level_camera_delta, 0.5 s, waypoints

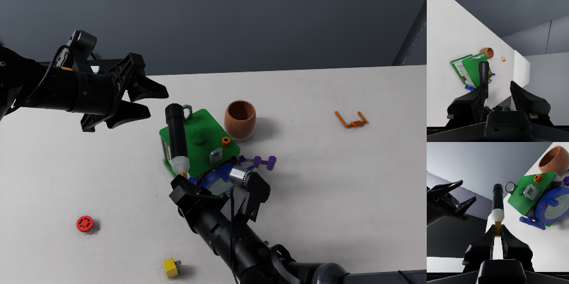R -49 529 296, -57 22 79, 46 88 8, 12. L -101 439 399, 71 59 39, 61 -79 8, 47. Camera 719, 0 81 59, 100 0 0

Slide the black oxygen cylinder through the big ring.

R528457497500504530488 L501500500500500499501
